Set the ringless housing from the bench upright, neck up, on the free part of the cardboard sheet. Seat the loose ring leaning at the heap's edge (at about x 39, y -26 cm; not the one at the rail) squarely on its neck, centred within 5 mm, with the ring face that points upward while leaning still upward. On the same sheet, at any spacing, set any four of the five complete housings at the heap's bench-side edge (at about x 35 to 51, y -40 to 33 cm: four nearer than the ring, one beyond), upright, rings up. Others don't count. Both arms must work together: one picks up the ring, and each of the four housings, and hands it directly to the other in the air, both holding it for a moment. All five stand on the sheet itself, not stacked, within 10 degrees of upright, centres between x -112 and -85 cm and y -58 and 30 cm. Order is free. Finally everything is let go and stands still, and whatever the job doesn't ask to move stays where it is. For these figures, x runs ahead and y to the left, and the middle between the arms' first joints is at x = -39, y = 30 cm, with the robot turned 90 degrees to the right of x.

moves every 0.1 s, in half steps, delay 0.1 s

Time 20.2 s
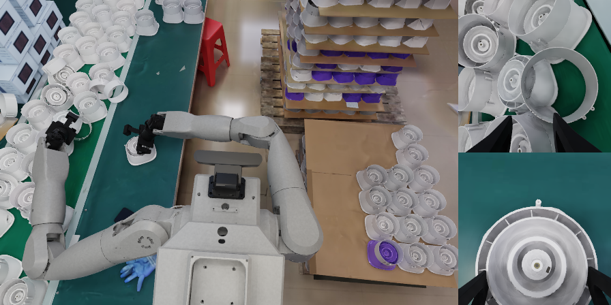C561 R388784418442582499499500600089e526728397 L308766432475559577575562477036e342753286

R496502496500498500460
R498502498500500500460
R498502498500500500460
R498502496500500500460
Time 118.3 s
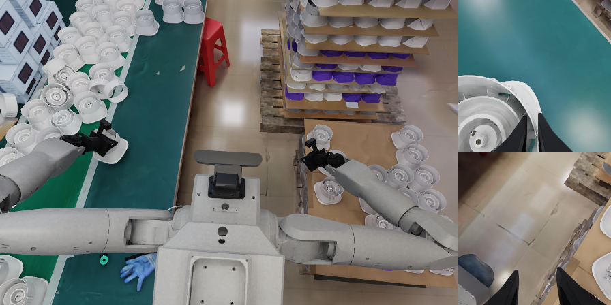C561 R582792409466578553584500555035e651713291 L376758408540576552579500438010e346654291

R431474526502482502500 L574506505500520500491
R433474524502482502500 L574506505500520498491
R431474522500482500500 L574506505500520498491
R429474524500484500500 L574506505500520500491
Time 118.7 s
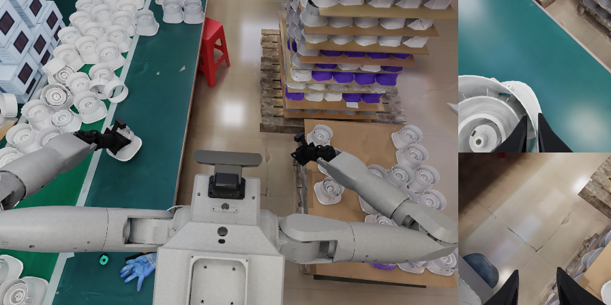C561 R569788413459578548576500565035e651719300 L390758409546576546569501428010e344657296

R429472526502484502500 L574506505500520500491
R429474524502482502500 L574510503498518498491
R433474524500482502500 L574512503498518498491
R433472526500484502500e483546557 L576512503500520498491
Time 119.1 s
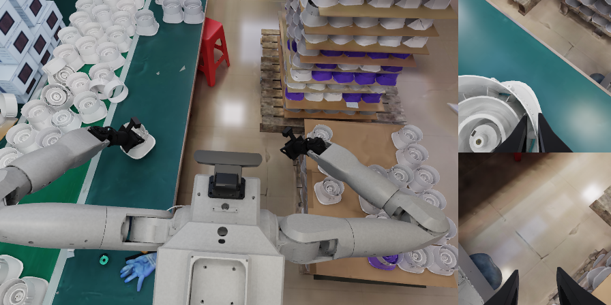C561 R555783417453577543568501574035e649726310 L405759411551576539559501419010e341663303

R434472528502484500500e480546559 L576512503500520498491
R429482522500482500500e476546564 L576512503498520498491
R423494515496482502500 L574512501498520498491
R427482518498482502500 L574516501498520498491
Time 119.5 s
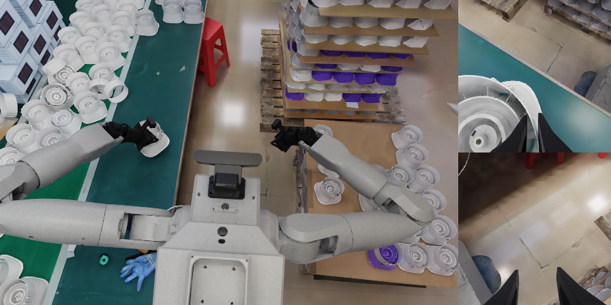C561 R542778421448577537559500581035e645732322 L419760412556576532547502412010e337673311

R433472526502484502500 L574518499498518498491
R436468530502484502500 L566518498498516496491
R461482516500490500500 L544518495496510496491
R459482521502490500500e483490547 L532516496496508498491
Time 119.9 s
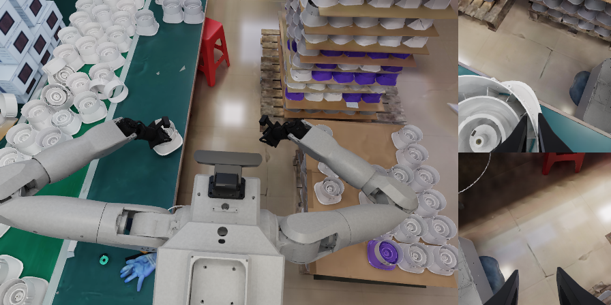C561 R529773426444576532549500587035e640736333 L432762412561575524536501407010e335685319

R477490511500494500500e492480531 L528512498498508500491
R489488513e497478520 L524506501500506500491e497532516
R467468522504492502500 L520514497498504500491e499522516
R473478518504494502500 L522512499498506498491
